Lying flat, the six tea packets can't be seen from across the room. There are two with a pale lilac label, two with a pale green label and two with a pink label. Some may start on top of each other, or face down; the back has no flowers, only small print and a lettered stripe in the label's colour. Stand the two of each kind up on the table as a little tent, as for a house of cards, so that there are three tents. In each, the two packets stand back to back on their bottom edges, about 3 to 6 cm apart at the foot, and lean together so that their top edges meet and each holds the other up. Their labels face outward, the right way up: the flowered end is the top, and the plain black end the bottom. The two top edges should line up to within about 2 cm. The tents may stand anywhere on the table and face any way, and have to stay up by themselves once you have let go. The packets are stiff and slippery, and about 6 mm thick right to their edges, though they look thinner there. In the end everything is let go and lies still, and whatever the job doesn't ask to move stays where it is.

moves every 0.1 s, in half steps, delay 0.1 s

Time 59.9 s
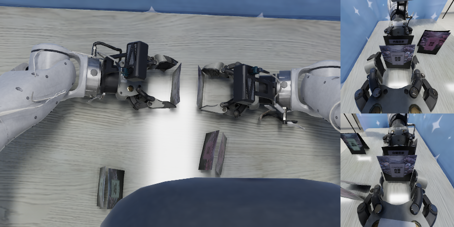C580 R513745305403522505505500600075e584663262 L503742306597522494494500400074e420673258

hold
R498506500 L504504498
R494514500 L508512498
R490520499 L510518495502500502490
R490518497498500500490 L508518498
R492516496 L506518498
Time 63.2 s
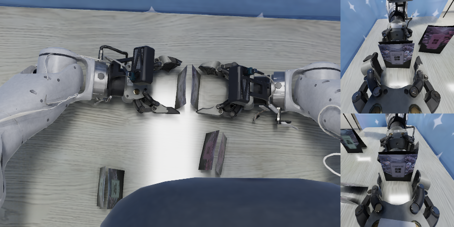C580 R511749306402521506506500600091e580668260 L506746306597522495494501400092e424675258

R524492499 L476490503
R544484498 L458482504
R556476499 L446476503
R546470502 L456468502
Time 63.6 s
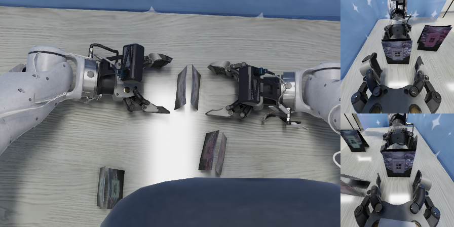C580 R519746305402521505506500600092e585664261 L497743306597522495494500400093e418672258

R526464503 L476464501
R522450501 L482448503
R528438503 L474436503
R528444505e548448497 L476442505
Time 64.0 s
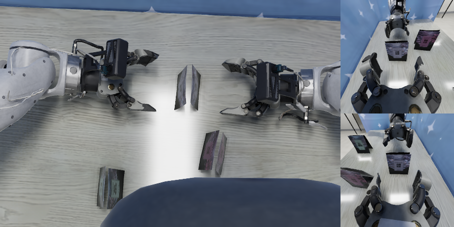C580 R524738304402521505506500600092e592656262 L493734306597522494494500400093e409668257

R522454503e540460494 L482454503
R510472503 L492474500
R502490504 L496490502
hold
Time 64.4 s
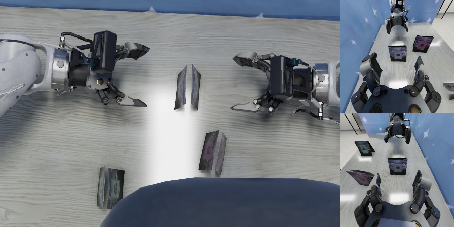C580 R526732305402521506506500600092e597650262 L490729307597522495494501400093e403664256

hold
hold
hold
hold
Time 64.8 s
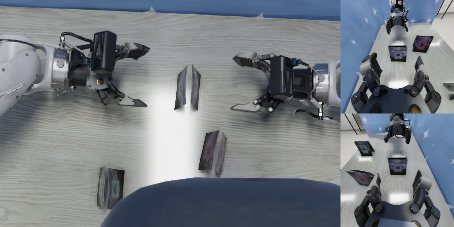C580 R526732305402521506506500600092e597650262 L490729307597522495494500400093e403664256

hold
hold
hold
hold
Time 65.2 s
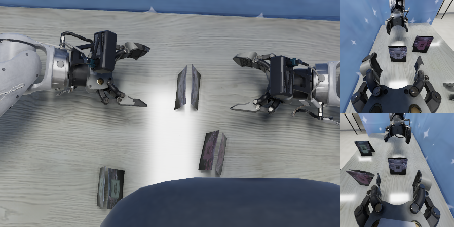C580 R526732305402521506506500600092e597650262 L491729307597522494494501400093e403664256

hold
hold
hold
hold
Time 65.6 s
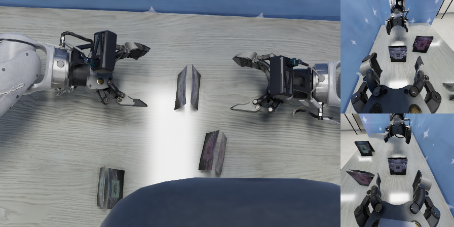C580 R526732305402521506506500600092e597650262 L491729307597522494494501400093e403664256

done
